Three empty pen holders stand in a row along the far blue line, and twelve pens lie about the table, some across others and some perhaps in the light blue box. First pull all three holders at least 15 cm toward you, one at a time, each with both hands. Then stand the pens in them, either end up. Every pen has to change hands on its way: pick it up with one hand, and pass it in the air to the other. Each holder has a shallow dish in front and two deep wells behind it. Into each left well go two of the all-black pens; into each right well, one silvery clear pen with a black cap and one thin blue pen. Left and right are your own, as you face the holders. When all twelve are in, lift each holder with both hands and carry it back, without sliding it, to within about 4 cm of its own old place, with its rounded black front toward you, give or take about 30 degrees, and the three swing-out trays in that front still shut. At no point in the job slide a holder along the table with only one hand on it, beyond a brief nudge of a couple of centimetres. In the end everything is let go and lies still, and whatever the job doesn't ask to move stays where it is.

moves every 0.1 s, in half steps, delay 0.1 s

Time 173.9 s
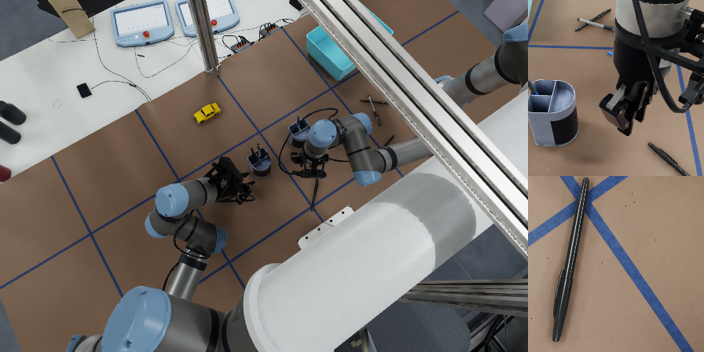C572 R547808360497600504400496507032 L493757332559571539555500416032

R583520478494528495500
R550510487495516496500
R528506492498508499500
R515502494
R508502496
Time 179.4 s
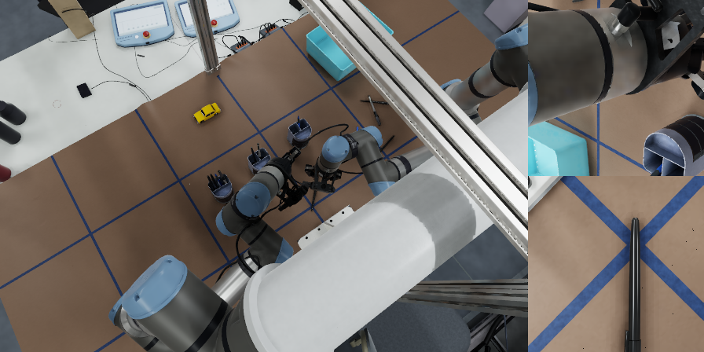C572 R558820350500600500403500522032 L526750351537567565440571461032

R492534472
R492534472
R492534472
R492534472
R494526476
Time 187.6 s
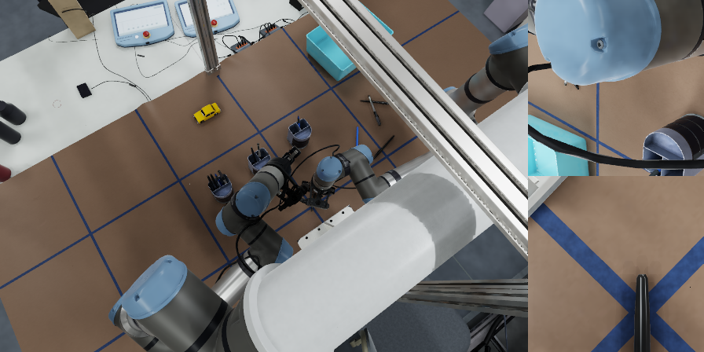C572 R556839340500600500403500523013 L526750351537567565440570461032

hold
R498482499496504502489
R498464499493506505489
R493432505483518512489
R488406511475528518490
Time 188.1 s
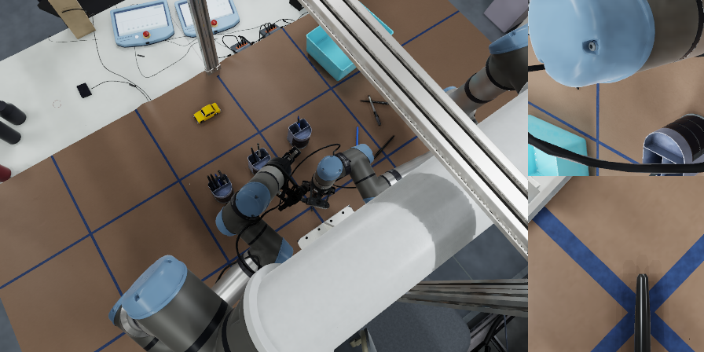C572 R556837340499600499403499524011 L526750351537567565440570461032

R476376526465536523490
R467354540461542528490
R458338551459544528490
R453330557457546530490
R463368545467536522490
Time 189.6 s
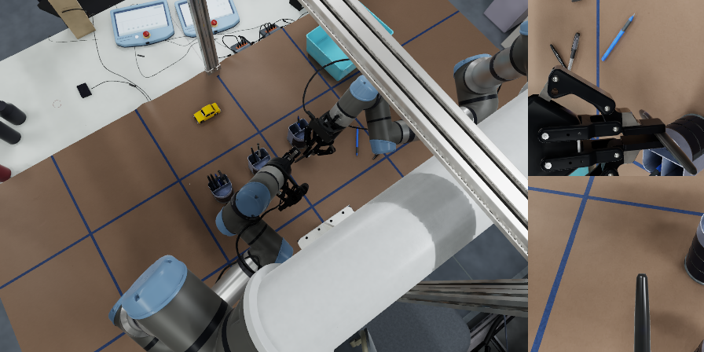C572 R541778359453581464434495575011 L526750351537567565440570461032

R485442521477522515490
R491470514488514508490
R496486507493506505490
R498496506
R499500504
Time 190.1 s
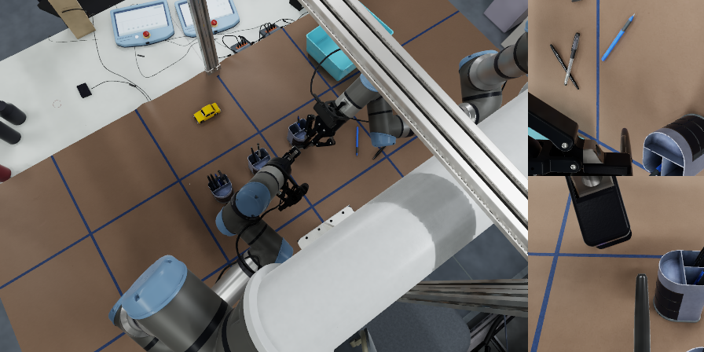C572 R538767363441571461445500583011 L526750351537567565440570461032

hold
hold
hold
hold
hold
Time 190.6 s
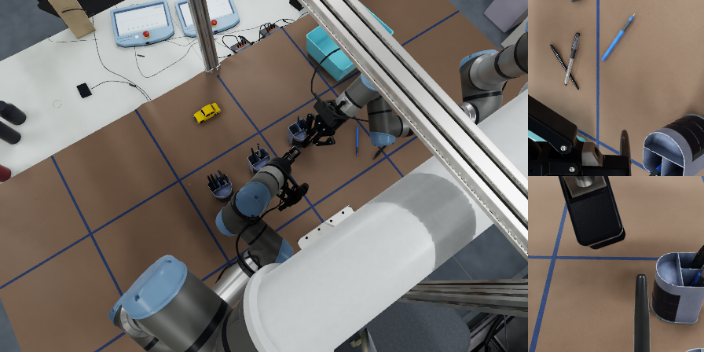C572 R537767363440570461445500584011 L526750351537567565440570461032

hold
R498496493 L502506507
R493490486 L505510512
R491484482 L509516518
R488478477 L511518522
R486476476 L511520522
R488474474 L511520522
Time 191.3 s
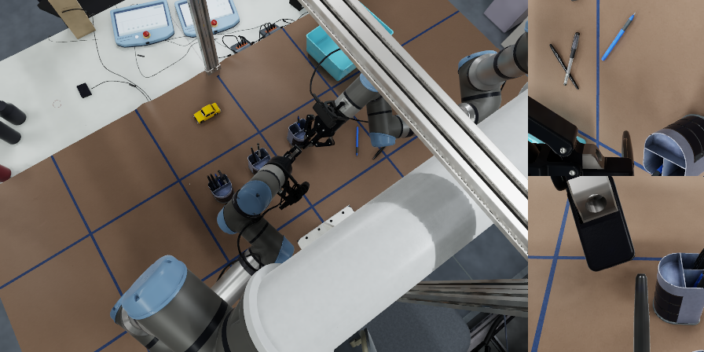C572 R537766362441571461445500584011 L527752353537567565440570461032

R489480478 L509516518
R491484485 L505512512
R495488491 L504508508
R497492495 L502504504500500500468
R498494496 L500502503500500500468
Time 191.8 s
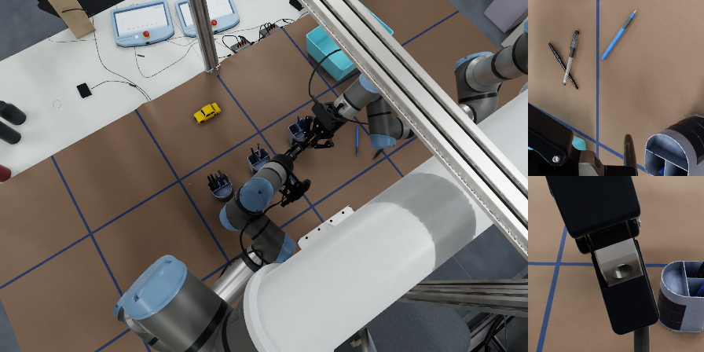C572 R536764360441571461445500584011 L528754355537567565440570461032

R498494496 L502502501500500500468
R498496496
R498496496 L500500500500500500478
L500500500500500500493
R500498497500500500521 L500500500500500500493
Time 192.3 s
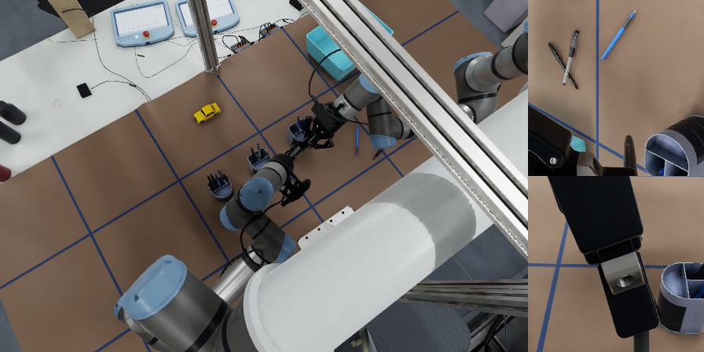C572 R535764359441571461445500584011 L528754355537567565440570461007

R500498497500500500521 L500500500500500500493
R500496497500500500521
R500496497500500500521
R509488505500500500518 L491490495
R518482512 L483478489
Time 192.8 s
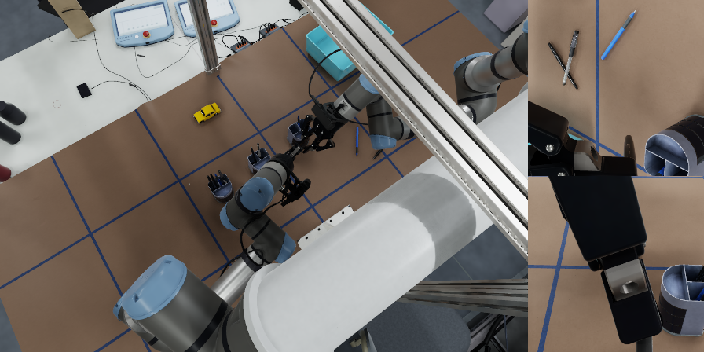C572 R535763359441571461445500584029 L528754355537567565440570461007

R527470520 L471466481
R538462526 L462456477
R531468523 L468464482
R523478516 L476474485
R514488511 L485484493
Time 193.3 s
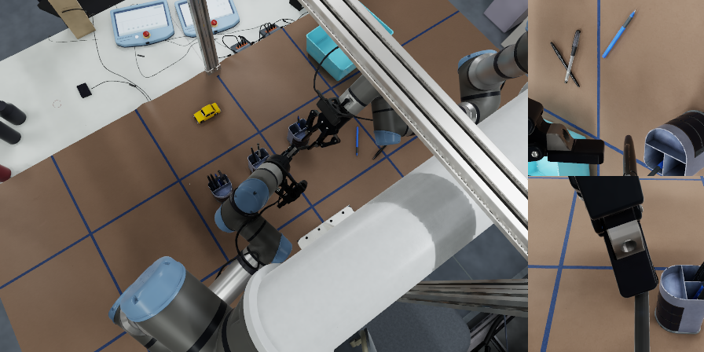C572 R539759361441571461445500584032 L525750353537567565440570462007

R508496506 L491492495
R505498504 L494494498
R505500504 L496496499
R502502504 L496498499
hold
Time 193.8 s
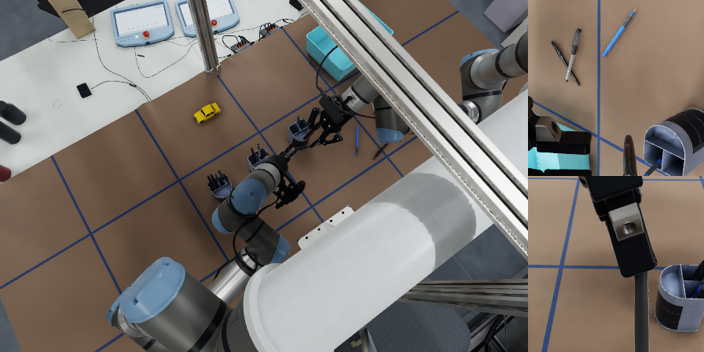C572 R540757362441571462445500584032 L524748352537567565440570461007

hold
hold
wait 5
R509512505501500498500
R538546523508500494500
R583596550516500484500
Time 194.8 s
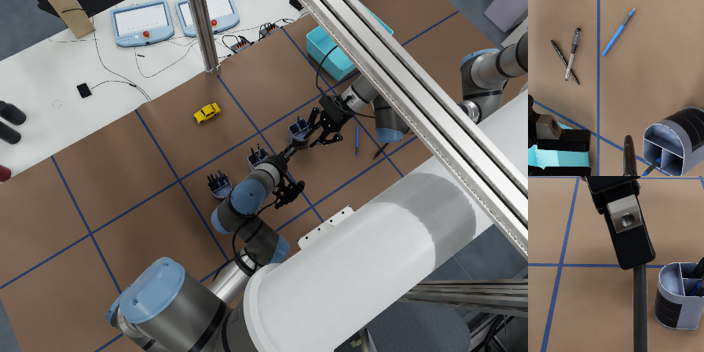C572 R540758363441571462445500584032 L523748352537567565440570461007

R641648580526498475500
R705692607538496464500
R678660590531496469500
R724674602537492461500
R672624575527492470500
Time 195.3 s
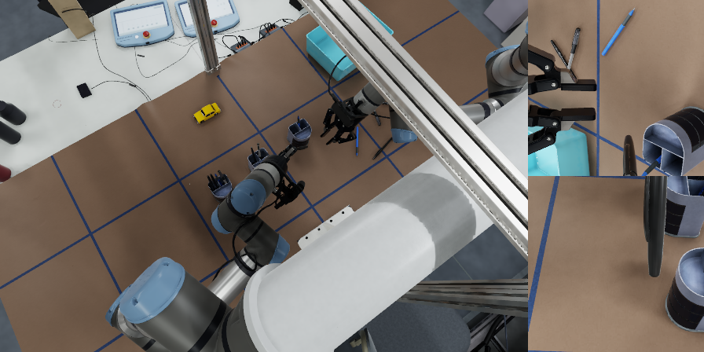C572 R561779374451582472445496583032 L523748352537567565440570461007

R723636591533488463500
R674598569524490471500
R733610586530486460500
R680580565523488469500
R731584579528484460500
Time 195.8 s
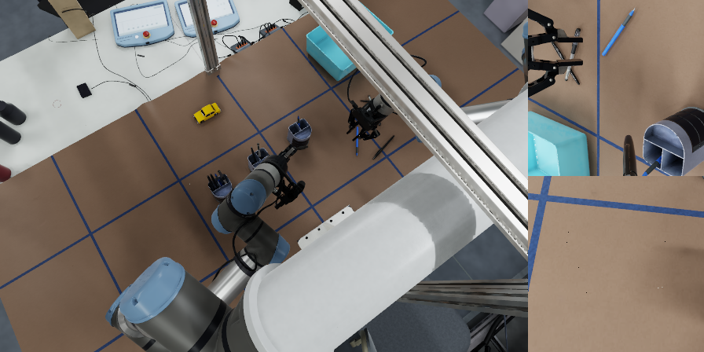C572 R590798387468593483439494579032 L523748352537567565440570461007

R764578586530480455500
R718558569525484464500
R728548569525482461500
R707532560521482463500
R672520549517484470500
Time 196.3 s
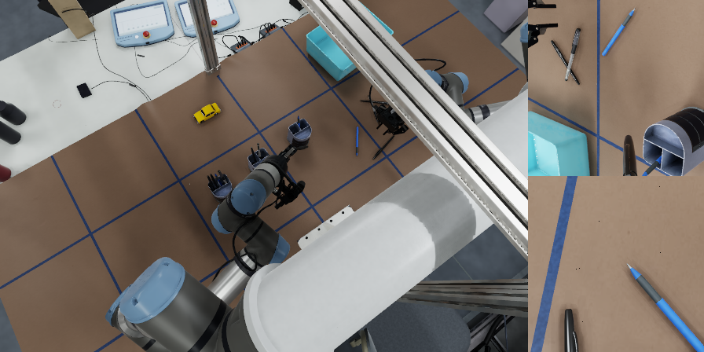C572 R624810398488599494432496573032 L523748352537567565440570461007

R624512535511488478500
R577504520506492487500
R541500510504496493500
R520500504
R509498502
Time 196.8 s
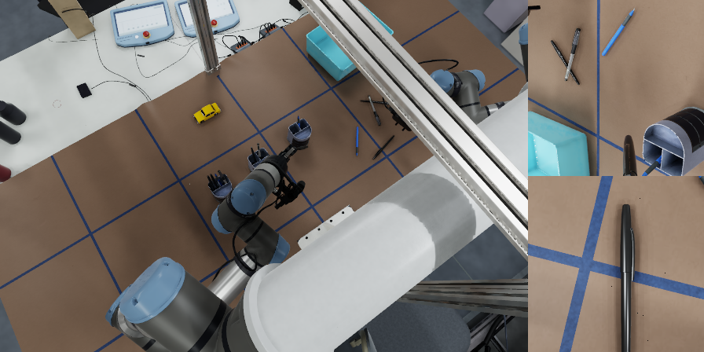C572 R642812403499600500428500569032 L523748352537567565440570461007

R503498500
hold
hold
hold
L502508507
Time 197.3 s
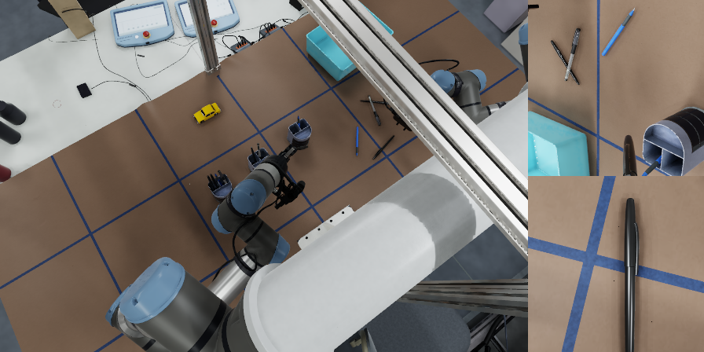C572 R643812403500600500427500569032 L523748352537567565440570461007

L505532528495500506493
L512566561489500517493
L517600599481502529493
L522628637474502538493
L526644667466504547493
L528642686459506552493
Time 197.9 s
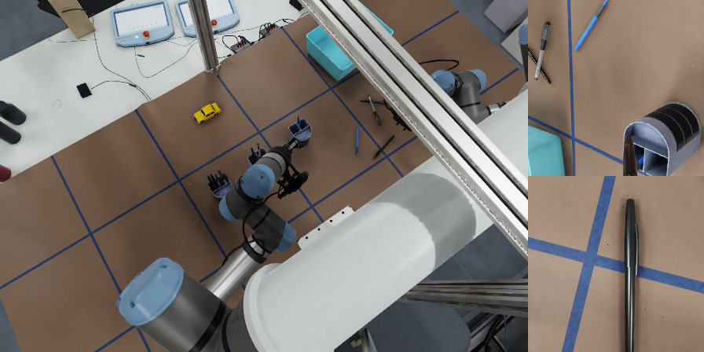C572 R643811403500600500427500569032 L526759362530574560434561457007

L528626695454506555493
L530598693450506554493
L529564682447506552493
L528530661446506549493
L526498635447504542493
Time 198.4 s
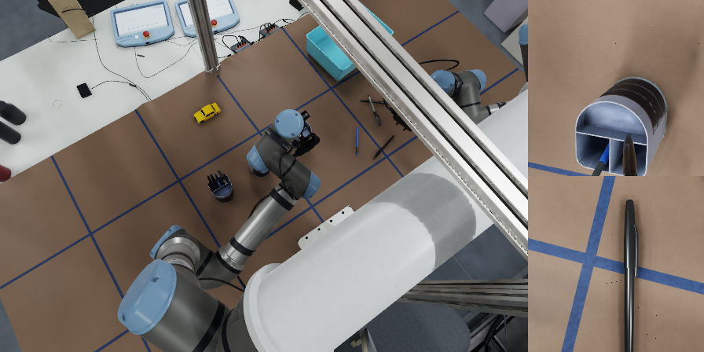C572 R643811403500600500427500569032 L530778391508592539419529449007

L522474609452504536493
L516462581460502529493
L512462554471502520493
L506472534481500513493
L503482518489500507493
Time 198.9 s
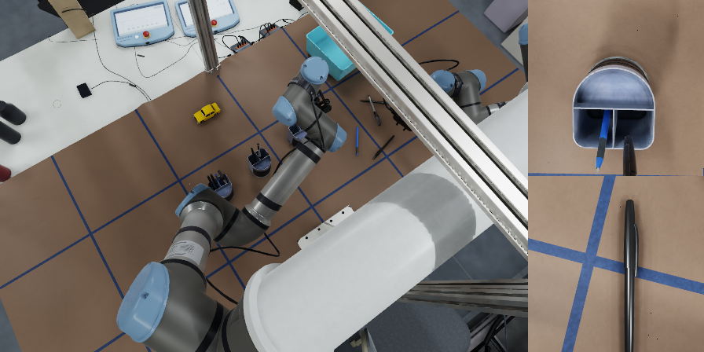C572 R643811403500600500427500569032 L533776406491598517415502447007

L501490511495500503493
L501494506
L499496504
L499496502
hold
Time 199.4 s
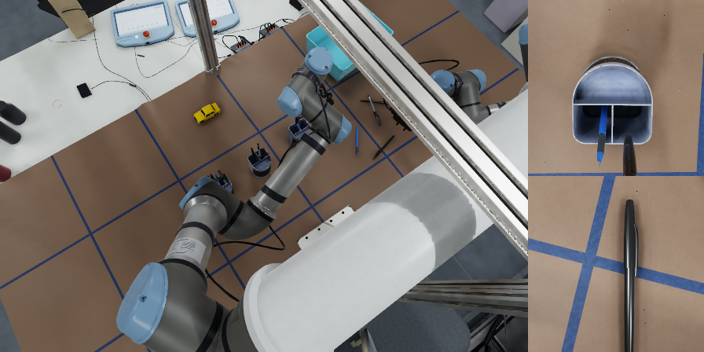C572 R643811403500600500427500569032 L534774408489598514415498447007

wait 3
R497510495 L502512501
R492518491 L503522503
R489526485 L505534504
R484532482 L503544503
R483534480 L506550499
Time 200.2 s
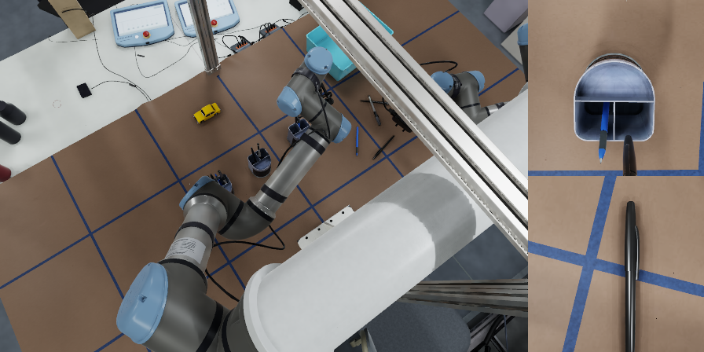C572 R642813402500600500428500569032 L534775409489598514415498447007

R483536480 L506552499
R483536480 L505552497
R481536479 L507554495
R481536479 L505554494
R481538479 L506554492
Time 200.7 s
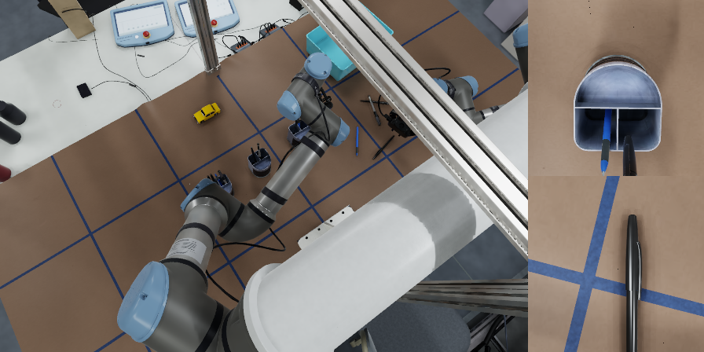C572 R640818400500600500428500569032 L535782409489598514415498447007

R481538479 L505554491
R481538479 L505552491
R481536479 L505552491
R481536479 L505552491
R481536479 L505552491
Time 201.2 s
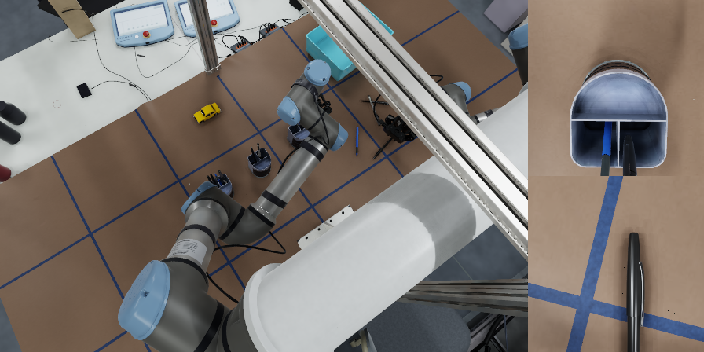C572 R637823397500600500428500569032 L535788408489598514415498447007

R483538480 L506552489
R483538480 L506554489
R483538480 L506554489
R484540482 L506554489
R486540483 L505554491
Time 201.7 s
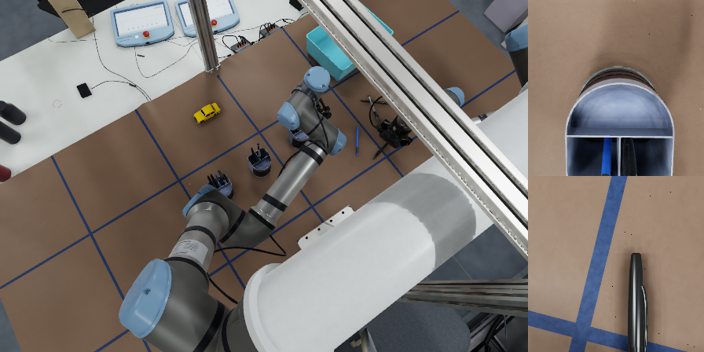C572 R635829394500600500428500569032 L536795408489598514415498447007

R489542485 L503552490
R490542490 L503552490
R494540492 L503550490
R494538495 L505546491
R495528496500500500485 L504536493
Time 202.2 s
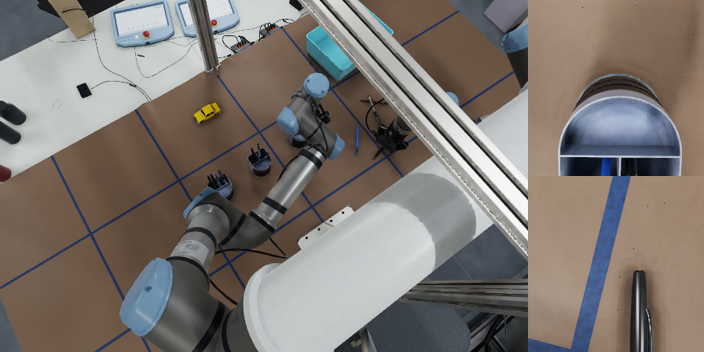C572 R633835392500600500428500569032 L536802407489598514415498447007

R497518497500500500485 L504526493
R498510499500500500485 L502518494499498502514
R498506499 L502512494499498502509
R498504499500500500489 L501510496499498502509
L501508496500500500509
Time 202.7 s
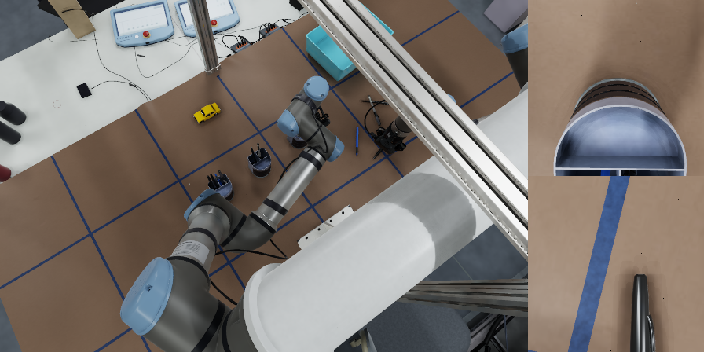C572 R633838392500600500428500569016 L536805406489598514415498447008

R498500499500500500483 L503506497498500499507
R500498500500500500483 L503504497
R500498500500500500485
R500498500500500500486 L501502498
R500484500497502503491 L500488500
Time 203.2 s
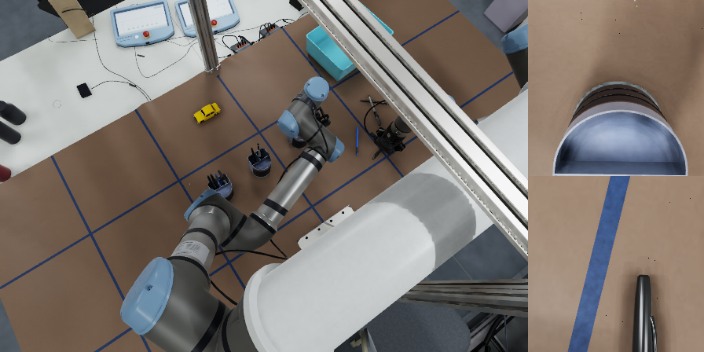C572 R633838391500600500428500569009 L537806406489599513416498446016

R500468500496502505491 L500476500
R489438504489506514491 L499454502
R478414508481508523491 L497432503
R451388519475510531491 L507410504509498492520
R426368527471512535491 L520392501518498484520
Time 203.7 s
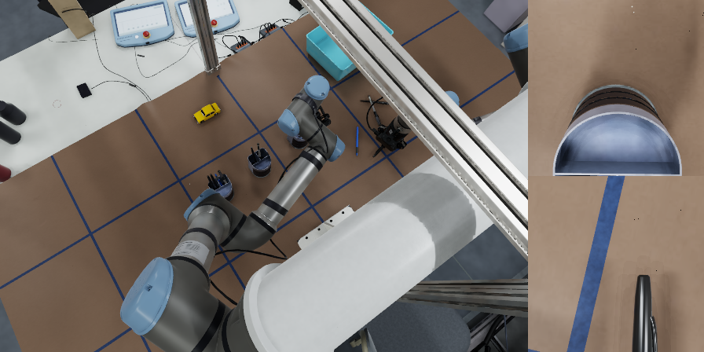C572 R631832392495600496429499570009 L537803405490599513416498446016

R405356536469514537491 L553382492530496473520
R422384529476510529491 L546410491525496476520
R414380532475510531491 L572406485533496470511
R407374534475510531491 L594404477534494466500
R396362538472512534491 L615394471540494461500
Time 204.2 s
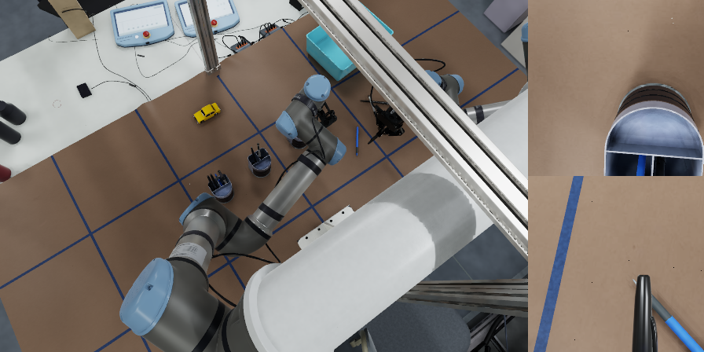C572 R619814396478596483434498575009 L543788404500597525417514446036

R387352542469512537491 L626384467544494456500
R412384534476510529491 L600408473535494464500
R411380535476510529491 L604404472536494462500
R408376536475510531491 L608402470537494461500
R397364540472512534491 L619392469542494459500
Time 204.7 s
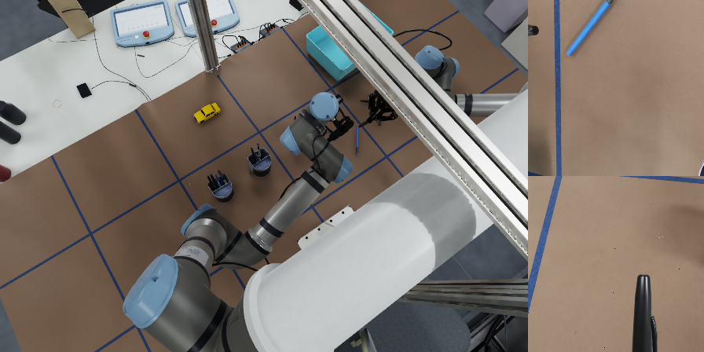C572 R604795401461588472439498579009 L560774400518588543424540449036

R404372537469512537491 L612398471545494455500
R414384535468512539491 L601406475547494453500
R440418526476510529491 L571430481536494462500
R463448516483506520491 L544454487524496474500
R482472509491504511491 L524472494514498486500
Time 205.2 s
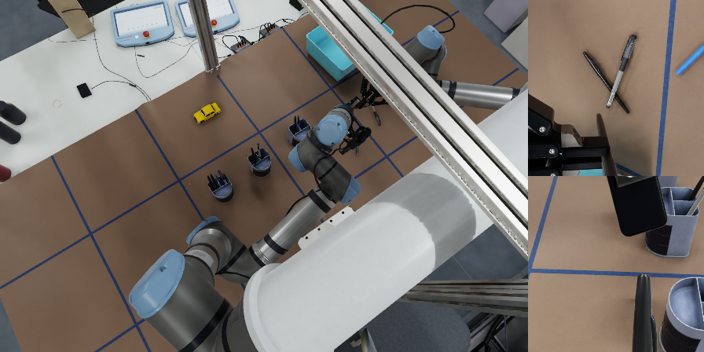C572 R590777406444574463444499583009 L576761396534571561437566459036

R493486505495502506491 L511484496506498492500
R497494503 L504490498
L500492500
L500494500
L499496502
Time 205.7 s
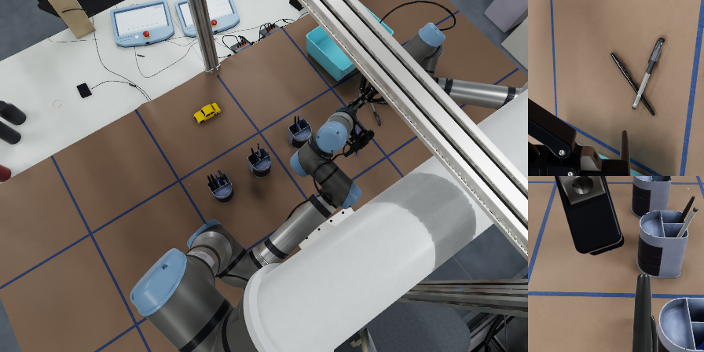C572 R589774407441570461445500584009 L578758395537567565441570461036

hold
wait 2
R499496494 L501504508
R497492487 L501508514
R495486481 L505514519
R494482476 L508516522
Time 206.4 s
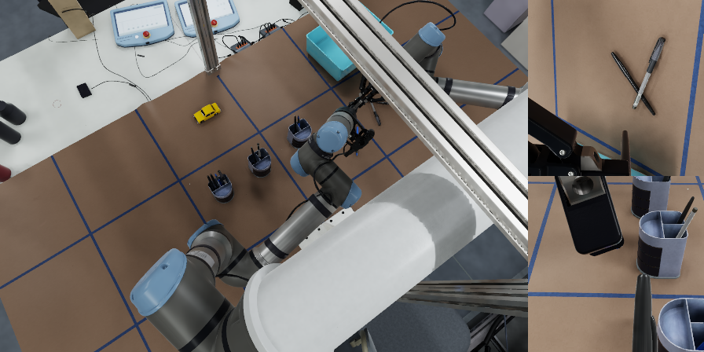C572 R589774407441570461445500584009 L578758396537567565441570461036

R491480477 L509518523
R491480477 L511518522
R491484482 L509514518
R495490488 L505510512
R496494492 L502506510
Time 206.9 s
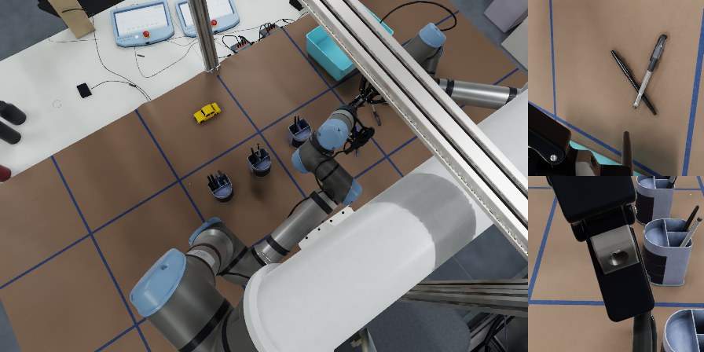C572 R588772404441571461445500584009 L579761398537567565441570461036

R499496494 L501502506502500501464
R500498497 L499500504502500501464
R500498497 L500500503502500501464
hold
L500500500500500500473
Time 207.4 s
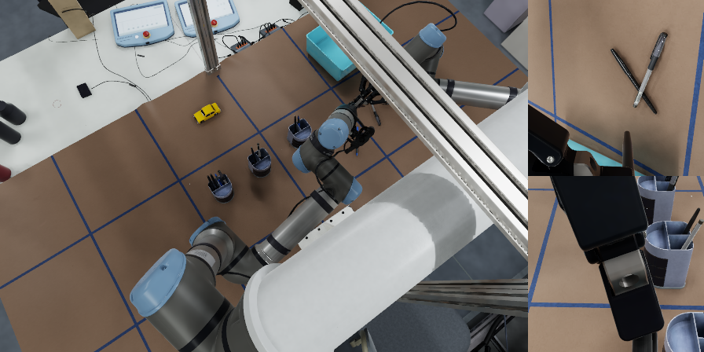C572 R587771403441570461445500584009 L580762399537567565441570461027

L500500500500500500489
R501500498500500500523 L500502500500500500493
R501500498500500500523 L500502500500500500493
R501500498500500500523 L500502500500500500493
R501500498500500500523 L498500499
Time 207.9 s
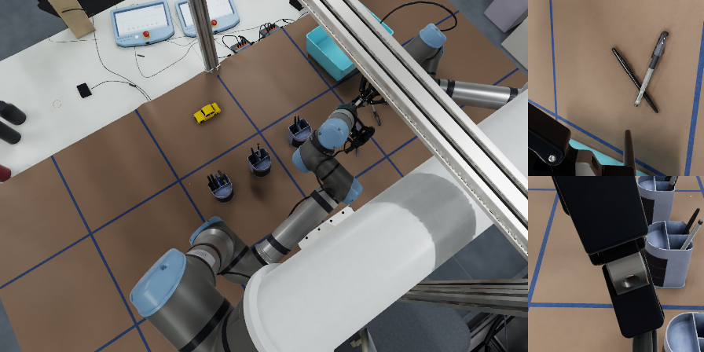C572 R587771403440571462446500584011 L580761400536567565441570461008

R509490505500500500519 L491490492
R517480511 L483480486
R526468519 L473468480
R534458525 L465460476
R529464521 L470466480
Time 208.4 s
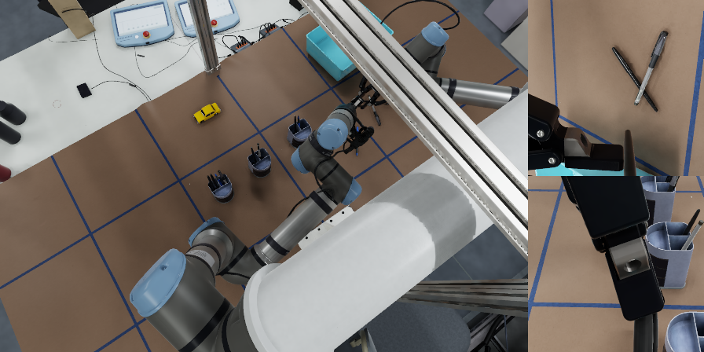C572 R589769404441571461445500584032 L578759398536567565441570461008

R521474515 L477476487
R512484510 L485486493
R506492505 L491492495
R502496504 L494496498
L496498499
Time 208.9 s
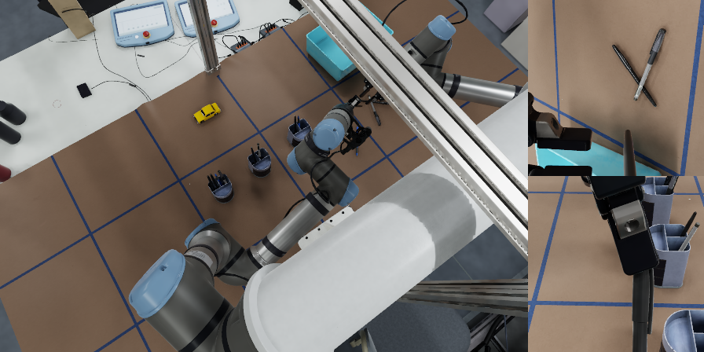C572 R592765406441570461445500584032 L575756396537567565441570461008

hold
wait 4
L496506505497500503493
L482522516493502512493
L458546532486504527493
L428568549474504544493
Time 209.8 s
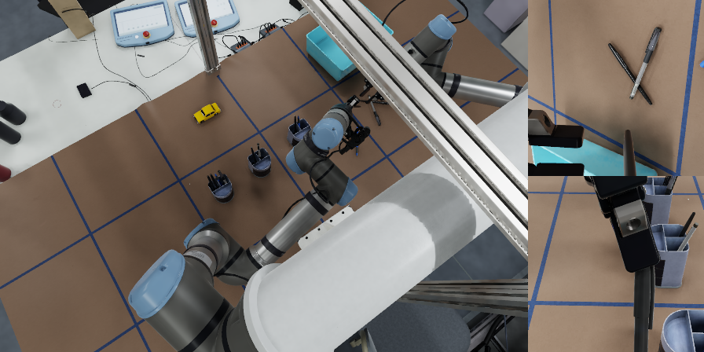C572 R592765406440571462446500584032 L574757397535568564439569460008

L396584560466506557493
L365590562455506567493
L339584556447506570493
L324570544441506568493
L321550528438504563493
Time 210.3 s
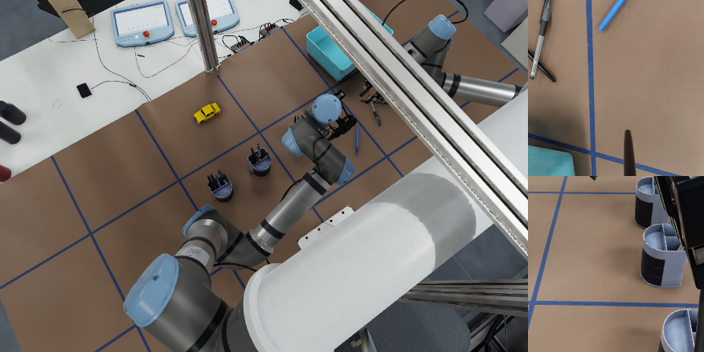C572 R592765406440571461446500584032 L558769405514586549422540452008

L330530515440502554493
L354514504446500543493
L390502498459500531493
L429496495473500520493
L459496497484500510493
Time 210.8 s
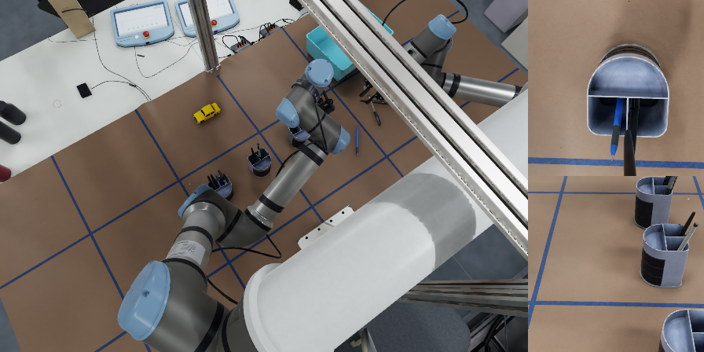C572 R592765406440571462446500584032 L534775408490597522415503447008

L480496499492500504493
L492496501
L499496502
hold
hold
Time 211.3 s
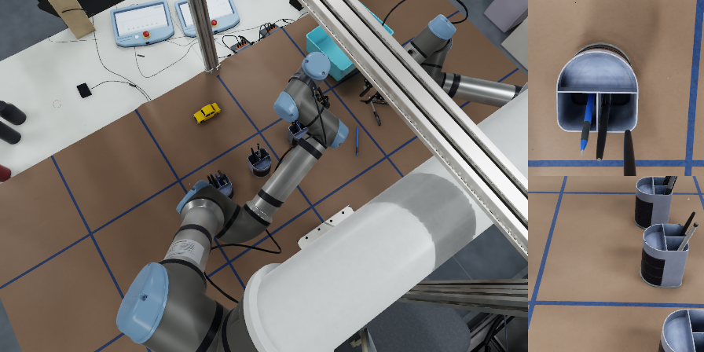C572 R592765406440571462446500584032 L530774407487598517416498446008

hold
R502502501500502497500
R500510503495508493500
R502522507490520484500
R504536511482534475500
R506552515477550465500
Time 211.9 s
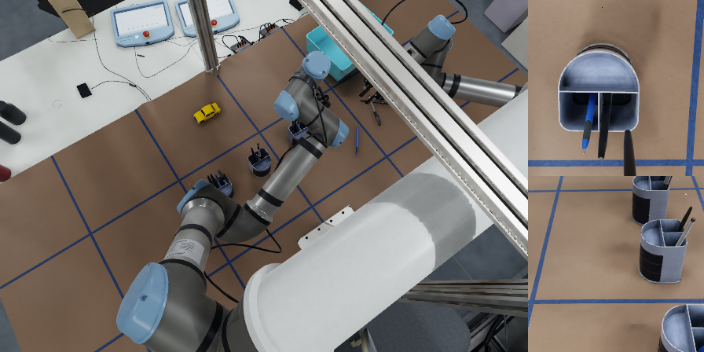C572 R592766407441572462448503586032 L530774407487598517415498447008

R512568520472564456500
R519584524468578448500
R531596525466590441500
R544606529466600438500
R558614530467606434500
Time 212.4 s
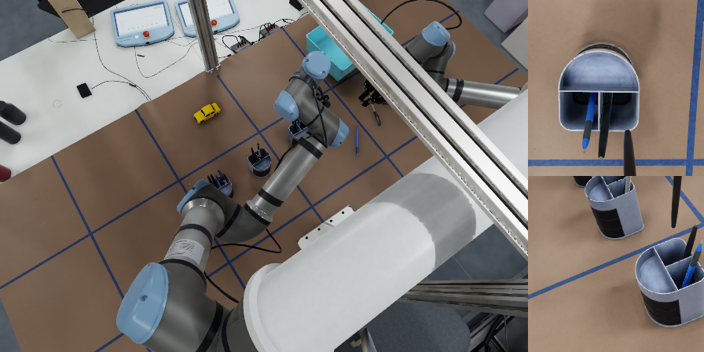C572 R593775409446578469478522595032 L530774407487598517415498447008

R571618530471612432500
R587620530475614430500
R598616529481616432500
R609610528488614433500
R616600526494610438500
